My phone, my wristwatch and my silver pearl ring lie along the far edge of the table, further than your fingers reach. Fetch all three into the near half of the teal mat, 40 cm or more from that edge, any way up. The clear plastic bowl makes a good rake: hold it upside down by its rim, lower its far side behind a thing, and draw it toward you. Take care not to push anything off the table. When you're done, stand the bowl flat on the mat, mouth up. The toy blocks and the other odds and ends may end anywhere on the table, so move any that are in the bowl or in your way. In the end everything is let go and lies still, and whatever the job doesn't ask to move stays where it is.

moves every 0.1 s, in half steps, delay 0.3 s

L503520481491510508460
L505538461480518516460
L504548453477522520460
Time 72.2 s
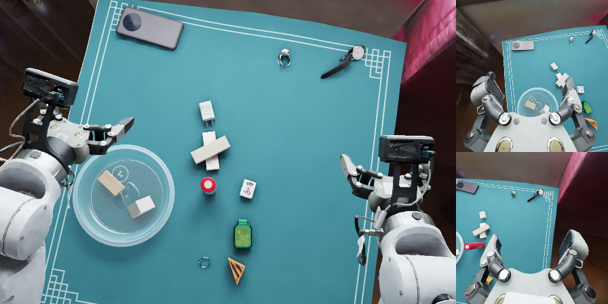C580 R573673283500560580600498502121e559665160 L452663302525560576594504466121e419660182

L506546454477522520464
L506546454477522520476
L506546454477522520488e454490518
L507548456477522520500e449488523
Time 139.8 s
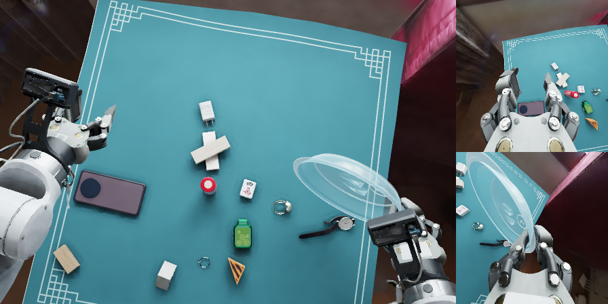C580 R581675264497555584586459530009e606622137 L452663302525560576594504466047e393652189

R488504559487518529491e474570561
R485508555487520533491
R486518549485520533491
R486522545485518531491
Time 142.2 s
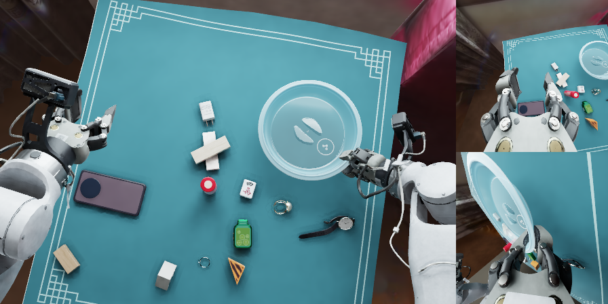C580 R569727287452577542560564452009e580655188 L452663302525560576594504466047e393652189

R501514508
R501510508
R501508508
R501508508
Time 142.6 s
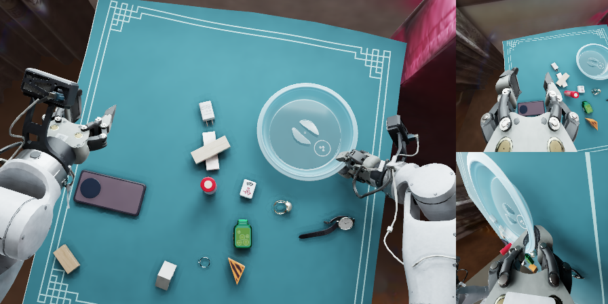C580 R569733287451577542560564452009e578655190 L452663302525560576594504466047e393652189

R501506508
R503506508
R503506506
R503504504
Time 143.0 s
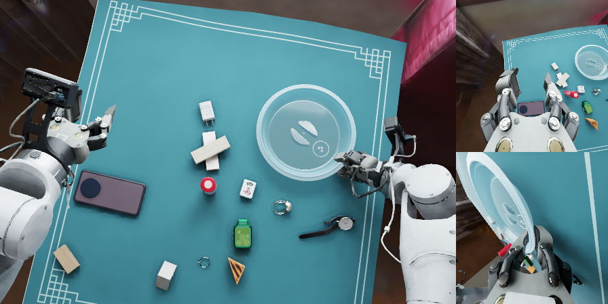C580 R569735287451577542560564452009e578655191 L452663302525560576594504466047e393652189

R503502504
R503500504
R503500504
hold
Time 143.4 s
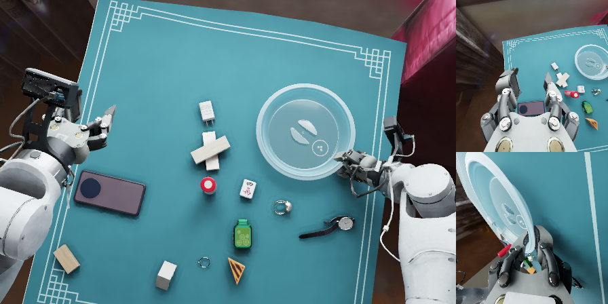C580 R569736287451576542559565452009e577655193 L452663302525560576594504466047e393652189

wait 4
R502498500500500500516
R502498500500500500516
R500498500500500500513
hold
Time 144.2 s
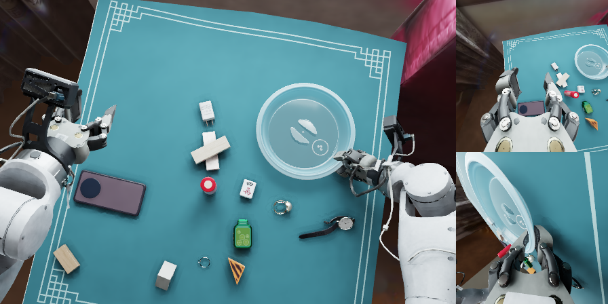C580 R569736288452577542560564452009e577655193 L452663302525560576594504466047e393652189

hold
hold
hold
R510484490
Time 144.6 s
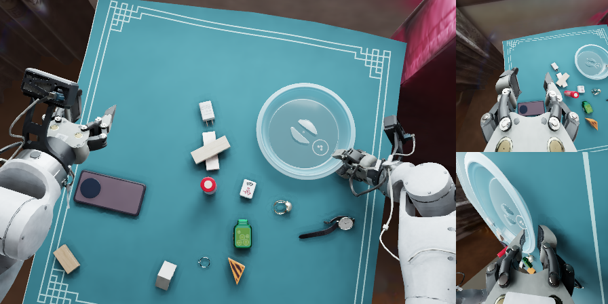C580 R569736288452577542560564452024e578655192 L452663302525560576594504466047e393652189

R521466482
R532446476
R536436473
R534418474
R532408476
R525396481
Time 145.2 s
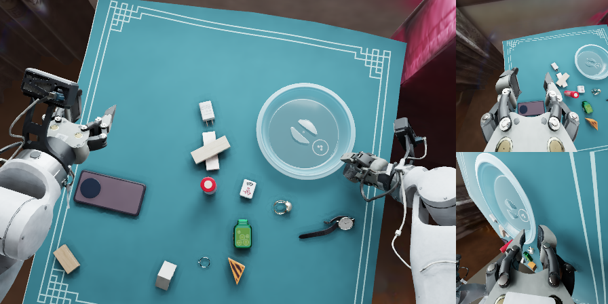C580 R573729284451577542560564452024e581655187 L452663302525560576594504466047e393652189

R522392486
R513432494
R506476499
hold
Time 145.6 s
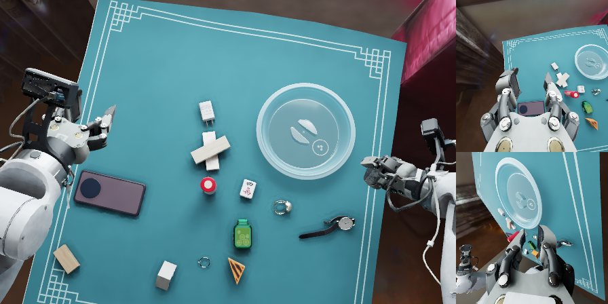C580 R578713280452577541560564451024e587653180 L452663302525560576594504466047e393652189

hold
hold
hold
hold
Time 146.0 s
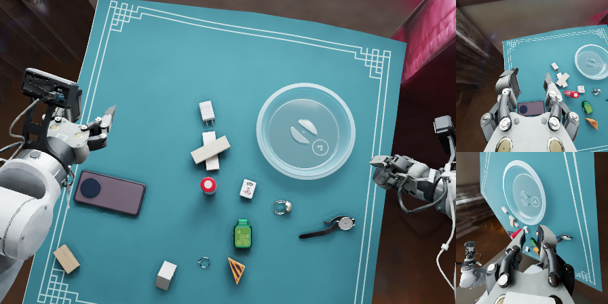C580 R580704279452577542560564452024e590652178 L452663302525560576594504466047e393652189

hold
hold
hold
hold
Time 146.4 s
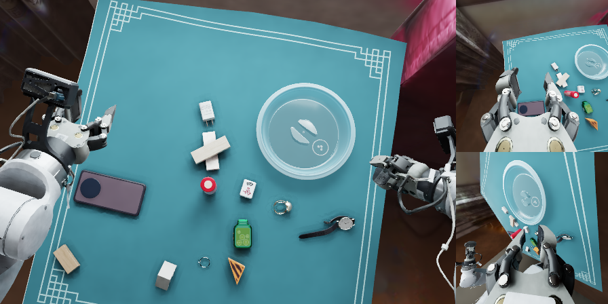C580 R580704279452577542560564452024e590652178 L452663302525560576594504466047e393652189

hold
hold
hold
hold
